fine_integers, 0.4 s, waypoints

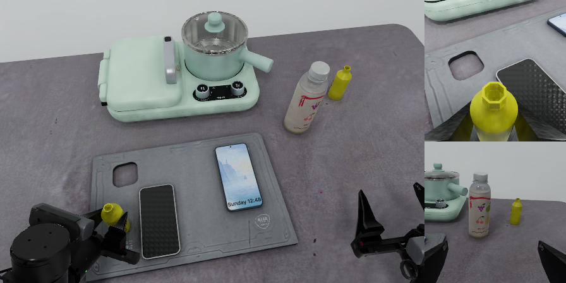R 242 -305 163, 100 -2 -7, -2 -100 5, 88. L 310 145 68, 77 -37 -51, -44 -90 0, 36. Camera 74 0 607, 57 -8 -82, -14 -99 0
24203,-30528,16315,22592,258,21125,8780,31025,14538,6753,24953,-5750,14137,3574

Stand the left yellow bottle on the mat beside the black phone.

24204,-30530,16315,22595,252,21124,8780,31074,14525,6758,24924,-5724,14172,6192
